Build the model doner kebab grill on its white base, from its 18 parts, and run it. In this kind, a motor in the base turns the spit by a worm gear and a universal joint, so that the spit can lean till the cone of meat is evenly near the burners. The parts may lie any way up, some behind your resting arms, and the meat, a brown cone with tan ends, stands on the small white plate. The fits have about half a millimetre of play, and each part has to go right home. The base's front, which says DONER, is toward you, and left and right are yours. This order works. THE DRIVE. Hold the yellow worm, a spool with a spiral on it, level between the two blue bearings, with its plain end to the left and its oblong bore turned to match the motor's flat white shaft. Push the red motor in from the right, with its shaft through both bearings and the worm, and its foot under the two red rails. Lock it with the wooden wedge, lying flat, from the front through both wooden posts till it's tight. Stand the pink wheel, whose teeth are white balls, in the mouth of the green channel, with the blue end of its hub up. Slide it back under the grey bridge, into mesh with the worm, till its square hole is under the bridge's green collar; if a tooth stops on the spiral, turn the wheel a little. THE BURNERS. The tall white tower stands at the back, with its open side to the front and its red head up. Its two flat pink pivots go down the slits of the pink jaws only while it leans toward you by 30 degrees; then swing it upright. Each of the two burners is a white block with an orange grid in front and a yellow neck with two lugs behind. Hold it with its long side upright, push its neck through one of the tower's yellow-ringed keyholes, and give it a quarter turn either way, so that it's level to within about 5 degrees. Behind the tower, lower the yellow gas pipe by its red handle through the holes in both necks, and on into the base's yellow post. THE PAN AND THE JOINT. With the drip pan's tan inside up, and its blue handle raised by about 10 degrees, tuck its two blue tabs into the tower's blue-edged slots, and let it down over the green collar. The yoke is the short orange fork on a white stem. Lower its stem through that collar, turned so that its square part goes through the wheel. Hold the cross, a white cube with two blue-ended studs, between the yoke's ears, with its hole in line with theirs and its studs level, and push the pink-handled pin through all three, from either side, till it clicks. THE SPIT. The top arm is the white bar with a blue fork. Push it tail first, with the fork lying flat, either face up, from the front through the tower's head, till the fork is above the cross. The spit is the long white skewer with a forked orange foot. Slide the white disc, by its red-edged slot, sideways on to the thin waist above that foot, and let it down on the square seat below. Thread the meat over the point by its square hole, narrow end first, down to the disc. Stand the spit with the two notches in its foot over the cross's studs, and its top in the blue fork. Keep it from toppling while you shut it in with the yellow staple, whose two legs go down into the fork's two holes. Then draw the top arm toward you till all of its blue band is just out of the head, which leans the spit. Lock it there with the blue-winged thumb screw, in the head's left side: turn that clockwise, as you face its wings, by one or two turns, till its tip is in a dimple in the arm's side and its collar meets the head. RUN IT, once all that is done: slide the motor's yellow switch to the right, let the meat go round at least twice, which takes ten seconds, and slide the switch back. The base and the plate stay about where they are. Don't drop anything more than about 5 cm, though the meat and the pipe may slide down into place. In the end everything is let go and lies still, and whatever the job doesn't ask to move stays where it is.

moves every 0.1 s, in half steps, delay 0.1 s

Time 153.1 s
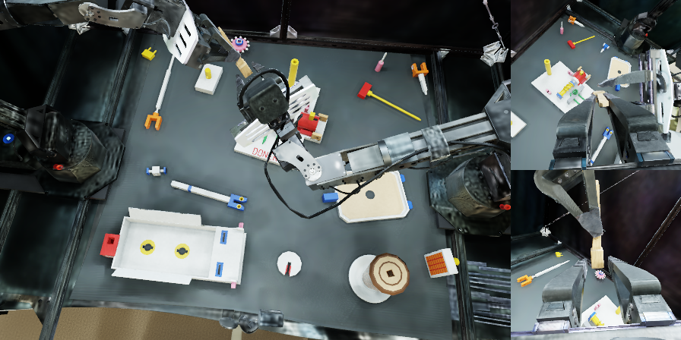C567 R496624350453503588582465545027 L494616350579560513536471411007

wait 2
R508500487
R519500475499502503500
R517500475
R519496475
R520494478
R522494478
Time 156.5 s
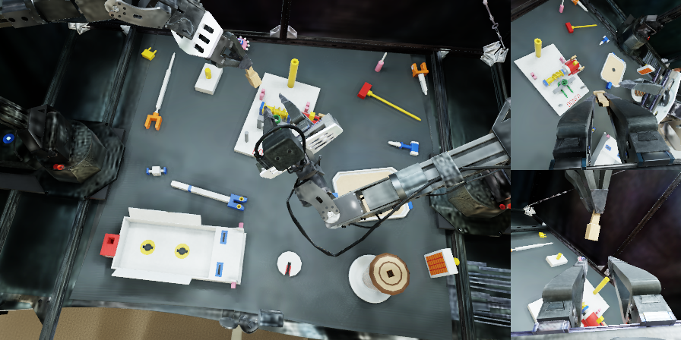C567 R509633339461500592576444532027 L499621350574567507550453427007

R542568494525512460500 L523522505463476510493
R544562492525512462500 L523520505463476508493
R544562494525512462500 L525520504463476508493
R546556493525512462500 L525518504463476510493
R546552493527512461500 L524518502463476510493
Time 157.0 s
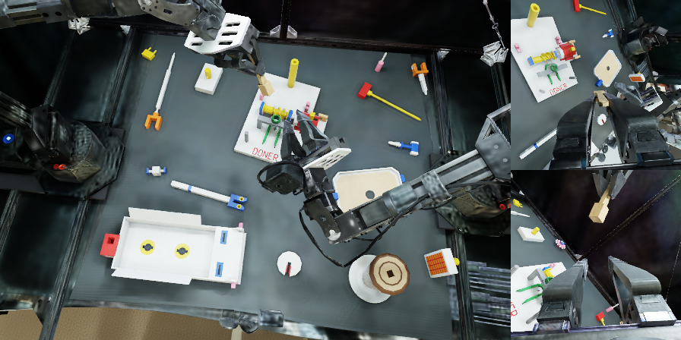C567 R519643338468493595559421514027 L504627350568574500565440453007

R546546493528512463500 L524516502463476510493
R548542492528512463500 L523518505463476510493
R549538494528512463500 L523518505463476510493
R547534497528512465500 L523516505463474510493
R546528497529510467500 L523514505464474512493
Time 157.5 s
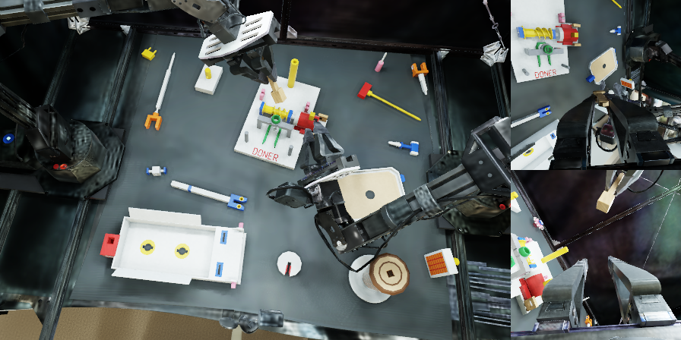C567 R529650337473482595537407493027 L510633350562578491577438484007

R543524496529510467500 L523516505464476512493
R525512519523508473500 L522514508463476510493
R508502544515504482500 L522514508463476510493
R503504539509504491500 L522512508464474512493
R504506530504504494500 L523512505464476512493
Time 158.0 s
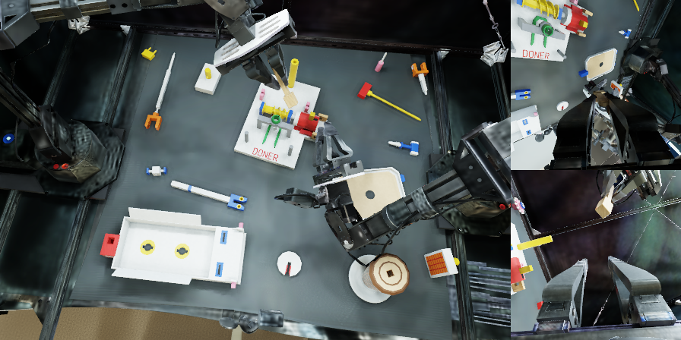C567 R534651340473472592521405477027 L515638351557580480582446517007

R504508511 L523510507464476512493
R501506504 L522510509464476512493
R503506503 L520510510464474512493
R503506503 L520508510464474512493
R503506503 L520506510464476512493
